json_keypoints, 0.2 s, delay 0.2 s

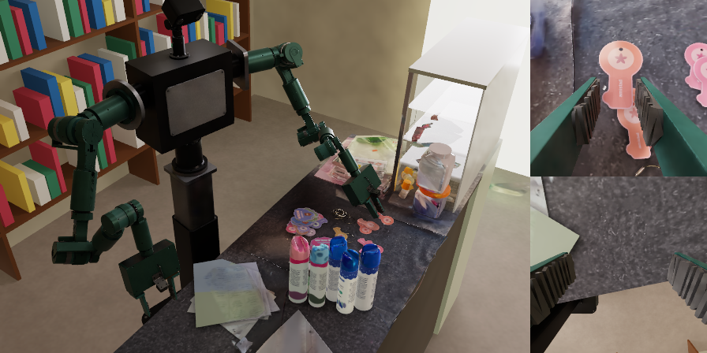R 456 -456 146, 22 -2 -97, 1 -100 2, 80. L 561 412 63, 59 15 -79, 15 -99 -7, 31. Base. Camera 1412 -946 1281, -60 56 -56, 68 73 0
{"right": {"points": [429.7, -453.7, 263.4, 455.8, -405.8, 145.4, 456.9, -505.8, 147.4]}, "left": {"points": [490.1, 394.7, 157.6, 565.1, 387.3, 60.8, 557.5, 437.2, 64.4]}, "base": [0.0, 0.0, 0.000]}

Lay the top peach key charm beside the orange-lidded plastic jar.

{"right": {"points": [429.8, -453.6, 263.6, 455.9, -405.7, 145.6, 457.1, -505.7, 147.6]}, "left": {"points": [525.9, 435.5, 157.2, 595.2, 419.6, 57.8, 594.5, 466.3, 60.8]}, "base": [-0.3, 0.0, 0.000]}
